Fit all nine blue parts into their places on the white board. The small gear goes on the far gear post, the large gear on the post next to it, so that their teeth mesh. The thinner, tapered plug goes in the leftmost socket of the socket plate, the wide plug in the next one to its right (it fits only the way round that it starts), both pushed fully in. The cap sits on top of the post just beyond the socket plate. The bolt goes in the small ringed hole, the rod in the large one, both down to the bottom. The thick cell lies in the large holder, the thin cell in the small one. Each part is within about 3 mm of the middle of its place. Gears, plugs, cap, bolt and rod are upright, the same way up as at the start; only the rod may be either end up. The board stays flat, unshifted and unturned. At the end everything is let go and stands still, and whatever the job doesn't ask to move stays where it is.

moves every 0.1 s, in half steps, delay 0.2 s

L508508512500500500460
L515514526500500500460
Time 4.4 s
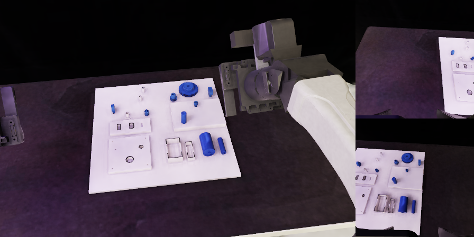C547 R534629377484570570598502521073 L412625354486566574598499519074

L527528547500500500465
L535544565500500500487
L529550564498498500506
L528554568
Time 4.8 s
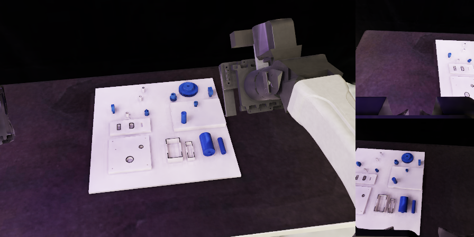C547 R534629377484570570598502521073 L417626359488563576599499516026

L528556568498494500500
L530556568498494500500
L532556570
L531552574
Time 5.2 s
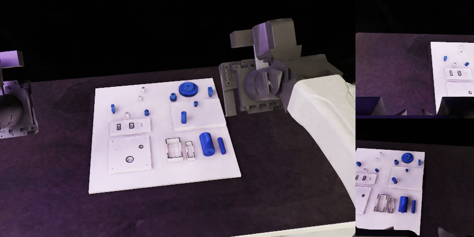C547 R534629377484570570598502521073 L422633369489564576599499515024

L528542570
L529542572502496500500
L531544572
L527540563
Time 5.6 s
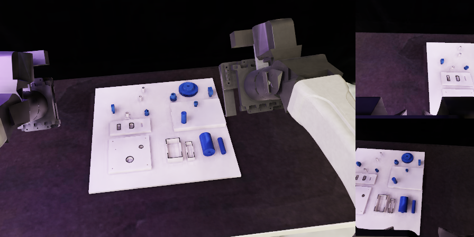C547 R534629377484570570598502521073 L427639379489564576599499515024

L532548562502496500500
L533552564
L527546557
L530550562
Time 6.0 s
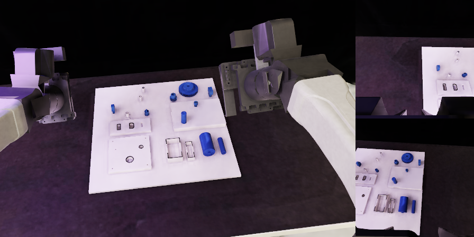C547 R534629377484570570598502521073 L432643389489562577599499515024

L532552562
L527546553
L533556554498498500500
L533562554
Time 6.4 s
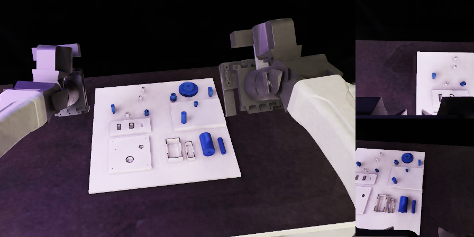C547 R534629377484570570598502521073 L437647399489561578599499515024

L526554549
L530558551
L533562554496498501500
L527554545
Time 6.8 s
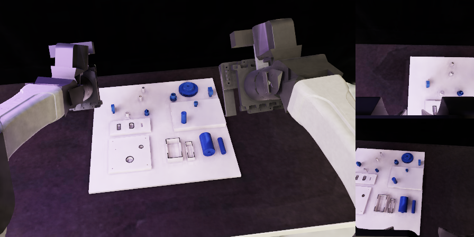C547 R534629377484570570598502521073 L442652406489561579599499514024

L528564539
L526566532494496501500
L523562536494496501500
L523566527494496501500
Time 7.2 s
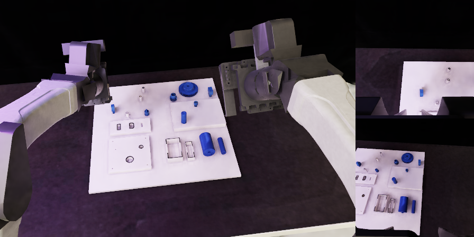C547 R534629377484570570598502521073 L446655415490559580599498514024

L518566522491496502500
L515564518491496502500
L514560513493498503500
L509562504491498502500
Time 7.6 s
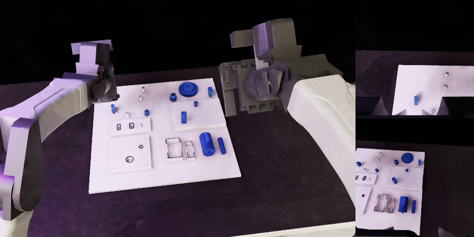C547 R534629377484570570598502521073 L449658420490558581599498514024

L506562499492498500500
L504564499492498500500
L505566497492498500500
L503568495491498502500
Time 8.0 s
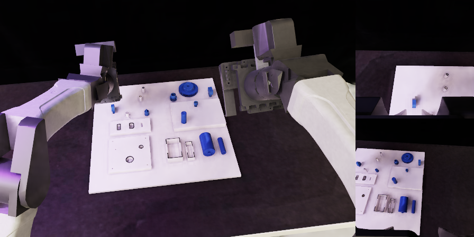C547 R534629377484570570598502521073 L449660421490558581599498514024

L504570493489498502500
L503570488487498501500
L503572486487498503500
L503572484485498503500
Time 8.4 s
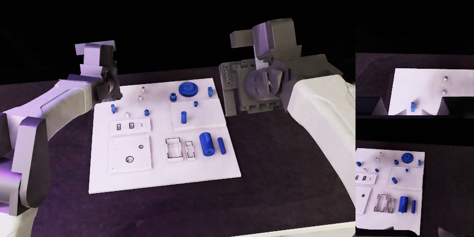C547 R534629377484570570598502521073 L449660422490556582599498514024

L501572484485498503500
L502568482485498503500
L499548484489498502500
L500520492
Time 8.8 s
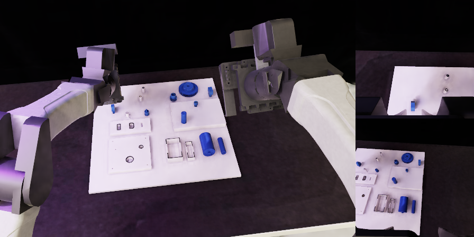C547 R534629377484570570598502521073 L450666421489559580599499514024

hold
L500488502
L500488502
L500488502
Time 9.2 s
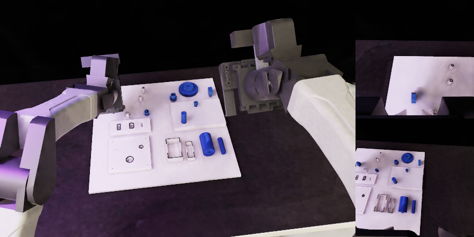C547 R534629377484570570598502521073 L450670420488562578599500515024

L500488502
L500488502
L502490502
L502490502
L502490502
L500490502
L497496514
L495500523
L490506537502498498500
L487520540
L488538526
L485554513489498502500
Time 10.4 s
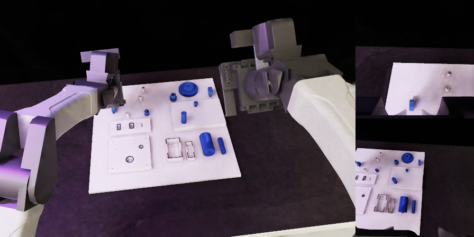C547 R534629377484570570598502521073 L451666425489557581599498515024

L482556508489498502500
L482546508491498502500
L480542506491498502500
L480538506493498503500
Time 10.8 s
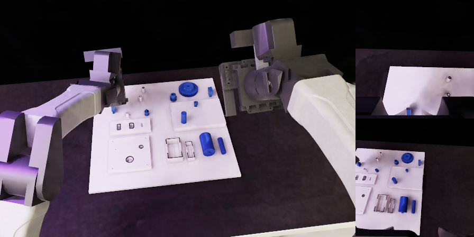C547 R534629377484570570598502521073 L451670427489558580599499515024

L480538506494498501500
L481540504494498501500
L481542504494498501500
L483542504
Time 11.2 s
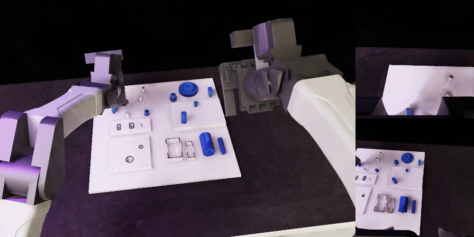C547 R534629377484570570598502521073 L451671427488559580599499515024

L483538504
L483534504
L483530504
L483530504
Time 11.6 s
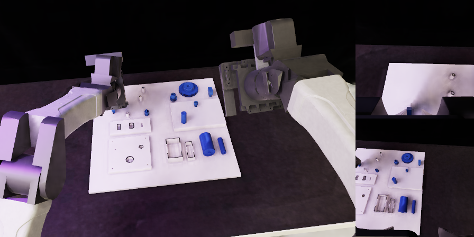C547 R534629377484570570598502521073 L451673427488560579599499515024

L483530504
L485530505
L487528505
L491516504
L499500504
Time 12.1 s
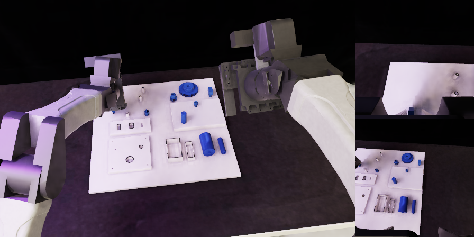C547 R534629377484570570598502521073 L448677427487561578599500517024

L507486506
L509484506
L507486504
L506490501
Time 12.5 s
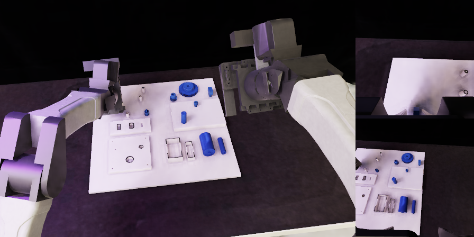C547 R534629377484570570598502521073 L447678427486561578598500517024

L504494499
L504494499
L504494499
L502494500
L500494500
L500494500502500500476
L502494500502500500476
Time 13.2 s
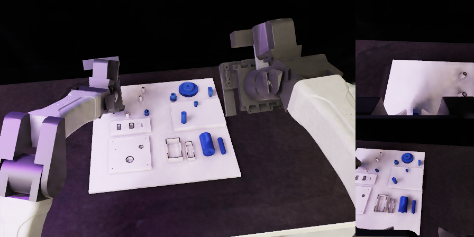C547 R534629377484570570598502521073 L448678428486561578598500517024

L500496500500500500489
L498496498500500500494
L500496498500500500494
L500496498500500500494
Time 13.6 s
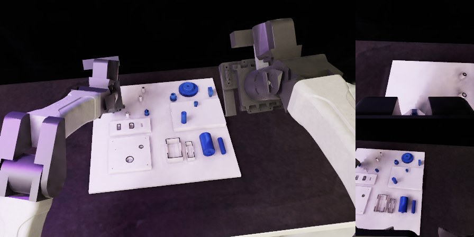C547 R534629377484570570598502521073 L448677428486561578598500517006

L500484498
L500472498
L501448494500500502494
L503422488497500503494
L508408463492502510494
L516402436488504518494
L523424413485506523494
L523458405480506526494
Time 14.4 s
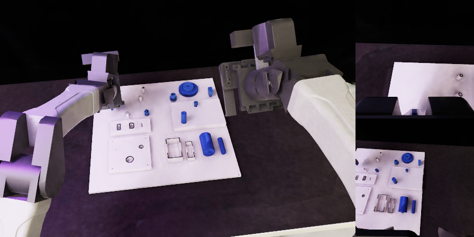C547 R534629377484570570598502521073 L448669426486562577599502516006

L510500416478502524494
L495538427475498523494
L486554433475496523494
L481542445479496520494
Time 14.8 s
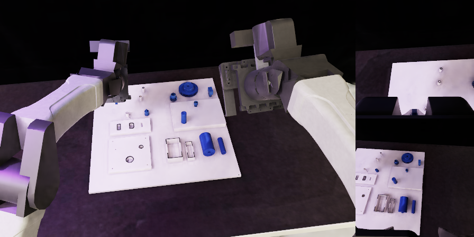C547 R534629377484570570598502521073 L455660417486563577599509511006

L484532460486496515494
L489524473494496511494
L491518477496496509494
L495514485498498508494
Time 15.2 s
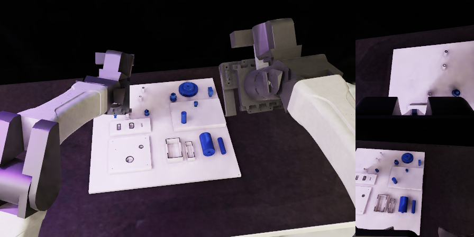C547 R534629377484570570598502521073 L453667412482568571598515511006

L500508492501498506494
L501502496503498505494
L501506494503498505494
L500514492501498506494
